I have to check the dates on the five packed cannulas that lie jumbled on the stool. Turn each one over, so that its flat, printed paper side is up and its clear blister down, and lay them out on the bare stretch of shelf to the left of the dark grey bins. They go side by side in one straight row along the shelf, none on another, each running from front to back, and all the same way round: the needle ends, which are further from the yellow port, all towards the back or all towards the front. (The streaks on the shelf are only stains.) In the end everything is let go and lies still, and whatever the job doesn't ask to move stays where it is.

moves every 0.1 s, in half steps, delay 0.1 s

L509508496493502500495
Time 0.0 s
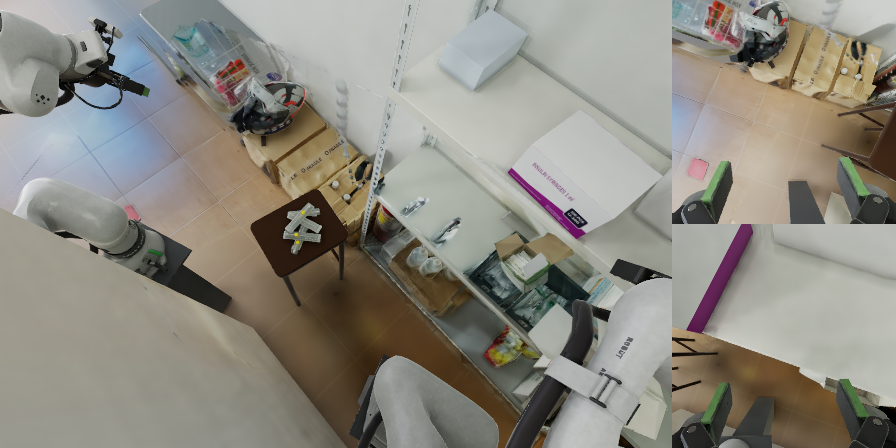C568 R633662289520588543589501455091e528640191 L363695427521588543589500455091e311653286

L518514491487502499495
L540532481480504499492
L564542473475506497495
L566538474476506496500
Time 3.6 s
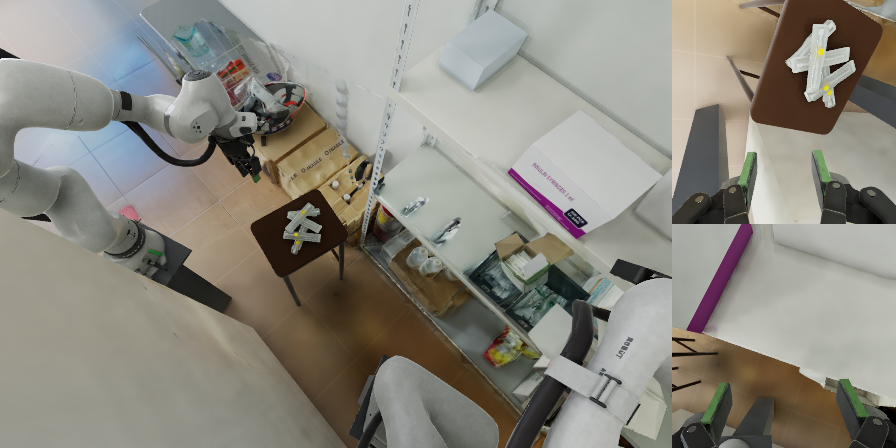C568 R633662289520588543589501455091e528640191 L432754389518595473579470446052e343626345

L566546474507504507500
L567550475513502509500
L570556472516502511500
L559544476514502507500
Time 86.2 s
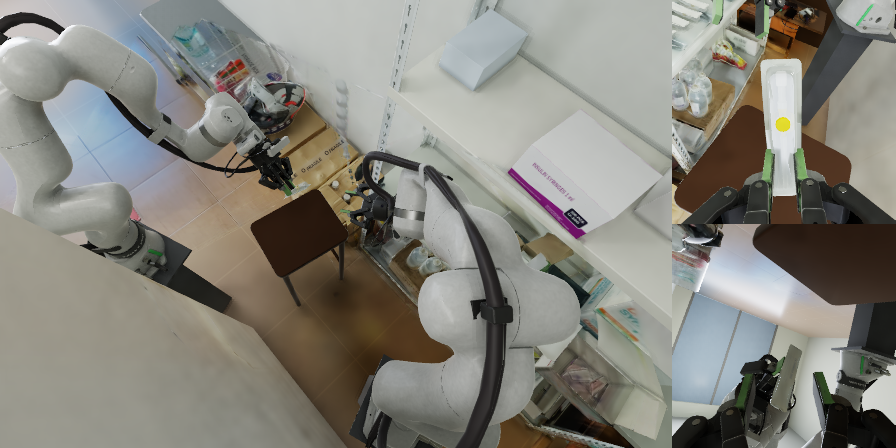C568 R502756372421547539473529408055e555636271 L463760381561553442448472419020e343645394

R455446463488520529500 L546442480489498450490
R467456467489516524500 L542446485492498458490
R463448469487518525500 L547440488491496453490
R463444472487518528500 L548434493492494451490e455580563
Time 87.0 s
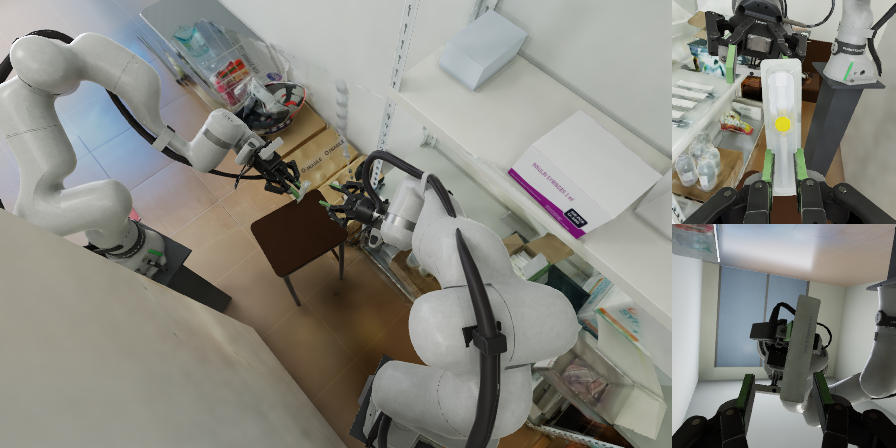C568 R488740371418524551450512414055e550632265 L472751374575523438439487421020e334662410

R473444484489518531500 L531416511490490447490
R484466479491512520500 L523428514492492458490
R494484475492506510500 L515438516495492470490e465550520
R500498474492502503500 L514446517496494479490e475528509
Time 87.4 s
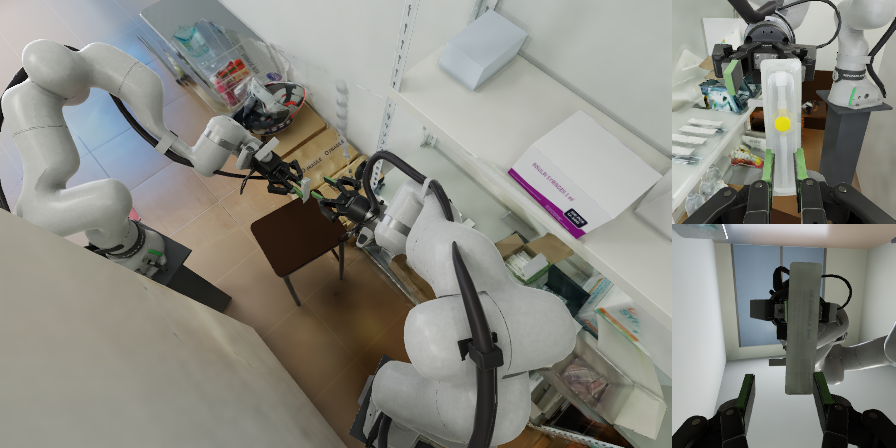C568 R484732373419512558442502419055e549631262 L475746373579507439440495421020e329673416

R502502473493500500500 L511454517499496484490
R502502473493500500500 L508460516501496487490
R502502473493500500500 L507464515502496489490
R502500477 L503470512502498492490
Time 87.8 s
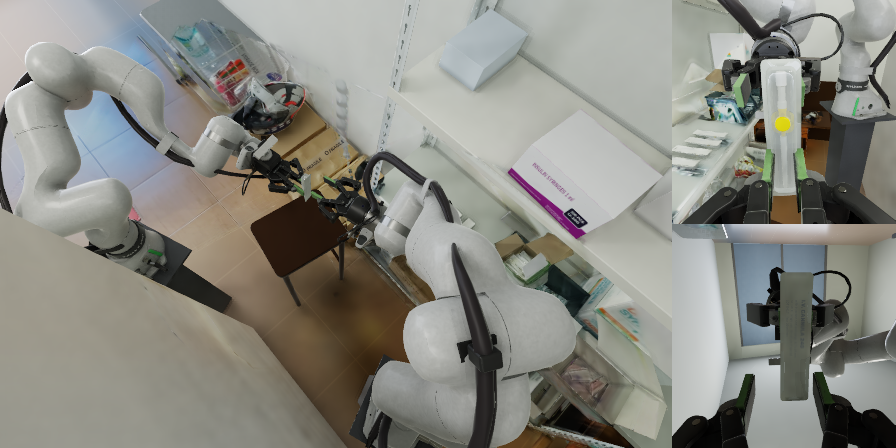C568 R484732372420512558441500419055e548631262 L476743374580502440441497420020e327677417

R502498484 L501480509
R502498492 L500490504
L500496500
hold
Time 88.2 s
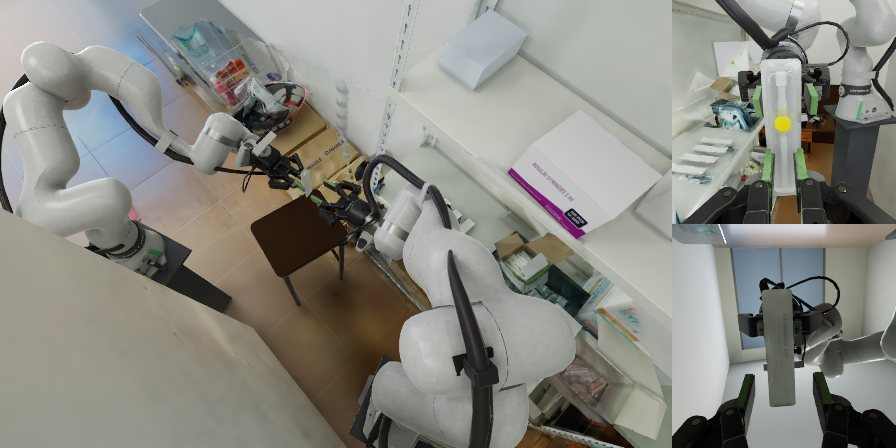C568 R484732369420514558442499419055e546630259 L476740376581500441441500419020e326677417

R502504503
R500504504
R499504503 L499504498
R498504504 L499504498
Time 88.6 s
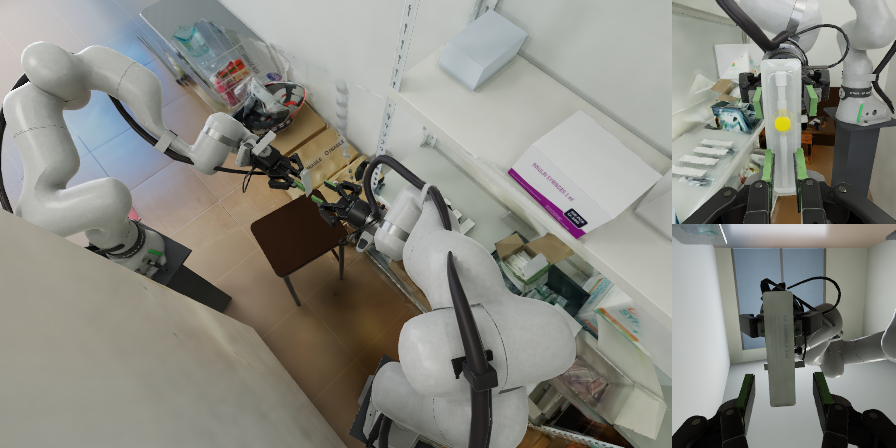C568 R484732369420514558441499419055e546630258 L476740376581499441441499419020e326677417

R498504504 L499504498
R498504504 L499504498
R498504504 L499504498
R498502504 L499504498
R498502504 L499504498
R498500504
R498500504
R499498506
